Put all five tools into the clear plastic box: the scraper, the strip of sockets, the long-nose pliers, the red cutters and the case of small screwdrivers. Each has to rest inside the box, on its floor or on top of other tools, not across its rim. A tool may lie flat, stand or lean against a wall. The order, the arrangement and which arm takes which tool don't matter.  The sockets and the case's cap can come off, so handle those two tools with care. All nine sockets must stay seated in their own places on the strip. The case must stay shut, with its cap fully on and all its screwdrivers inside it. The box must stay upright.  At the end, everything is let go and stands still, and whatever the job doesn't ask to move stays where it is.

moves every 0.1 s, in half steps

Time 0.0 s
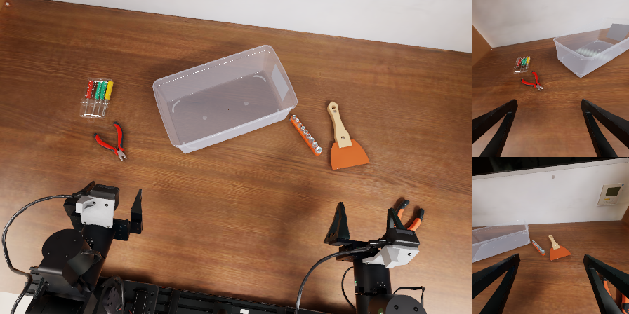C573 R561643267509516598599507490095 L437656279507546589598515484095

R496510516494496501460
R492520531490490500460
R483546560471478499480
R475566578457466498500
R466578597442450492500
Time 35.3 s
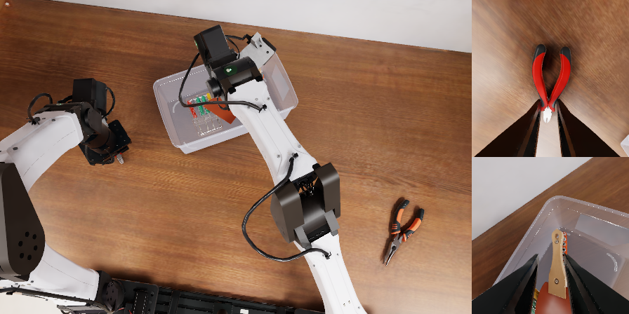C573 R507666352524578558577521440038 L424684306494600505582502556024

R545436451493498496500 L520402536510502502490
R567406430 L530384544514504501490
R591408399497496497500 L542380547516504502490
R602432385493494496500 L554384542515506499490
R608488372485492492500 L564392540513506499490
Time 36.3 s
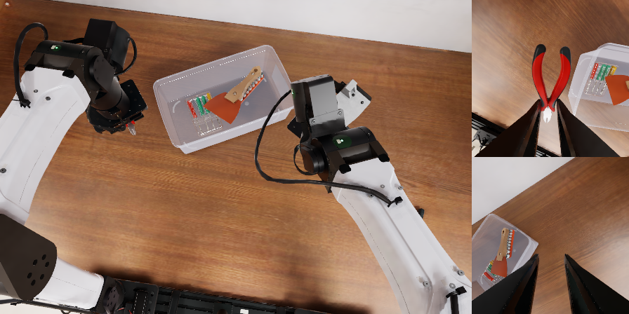C573 R546646309526580554578516439038 L444650315494599510586500551024

R596546377479486493500 L605490542
R594556377479484493500 L605498540500502500490
R592568378477484494500 L607502541502502500490
R589576382477482494500 L609504541
R584582383477480494500 L600508537502502500490
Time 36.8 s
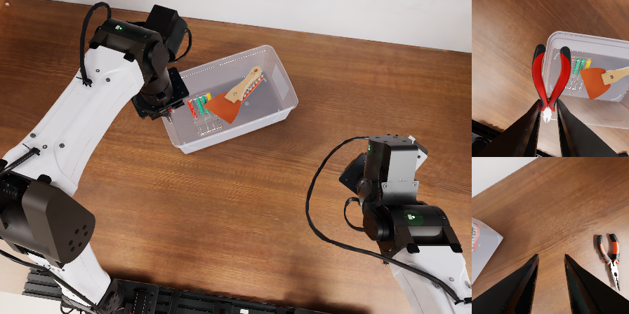C573 R570651284528582550578510438038 L463651322494599510588500548024

R580586382476480496500 L593510533
R579586381476478496500 L572510526
R576586385478476499500 L559508521
R563582394479474501500 L542504514
R551576408481472503500 L531502510
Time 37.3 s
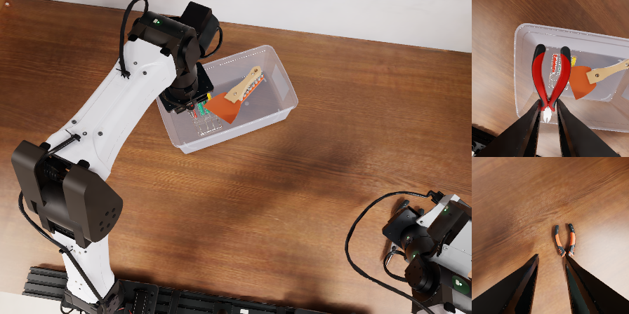C573 R592662260533584543577502437038 L473653325494599510588500548024

R529564431484472504500 L523500506
R514556450486472505500 L521500505
R494544474490474508500 L521500505
R482538487492478508500 L521500505
R477534494493484511500 L518500502
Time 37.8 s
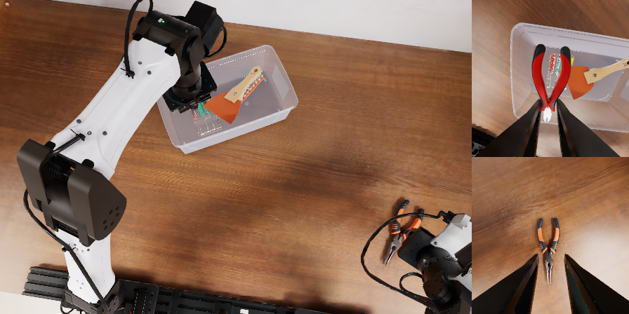C573 R598665253531585543582499443038 L475653326494599511588500548024

R479534495493488511500 L510500502
R481534493493492511500 L504500501
R482534491493494511500
R483530492494496509500
R491518496497498505500
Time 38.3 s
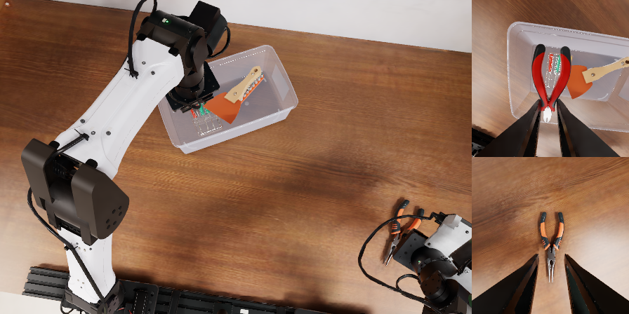C573 R595669252526587542584500446038 L475653326494599511588500548024

R496508499
R498504500
hold
hold
hold
hold
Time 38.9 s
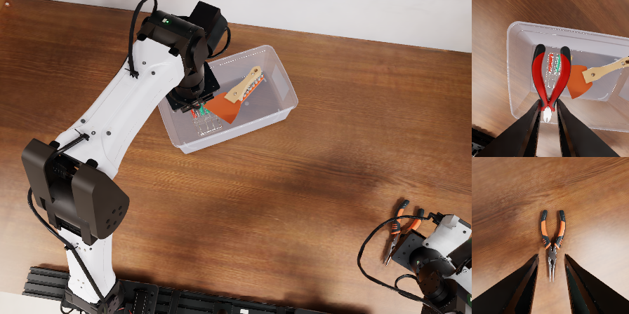C573 R595670252525587541585501447038 L476653326494599511588500548024

R495508495500500500540 L498514493
R491518487500502500540 L495528488
R494528492500502502526 L492552484
R502530500500504500508 L492558482
R507534506 L493554486502502500490
